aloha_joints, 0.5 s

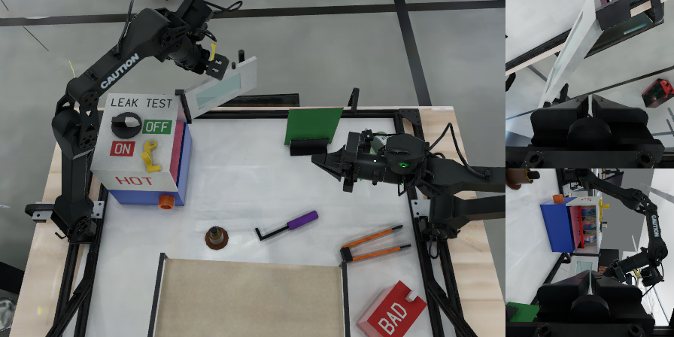R joints -15 51 27 15 -1 91, 92 -131 251, 26 95 -17, 6 16 98, 0. L joints 47 118 125 -70 -8 -15, 365 141 248, 42 -21 -88, 44 90 0, 0. Camera -304 9 1034, 43 0 -90, -1 -100 -1
[0.819, 2.059, 2.180, -1.228, -0.141, -0.267, 0.00, -0.266, 0.896, 0.465, 0.256, -0.015, 1.582, 0.00]

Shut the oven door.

[0.819, 2.059, 2.180, -1.228, -0.141, -0.267, 0.00, -0.272, 0.716, 0.302, 0.234, -0.024, 1.583, 0.00]
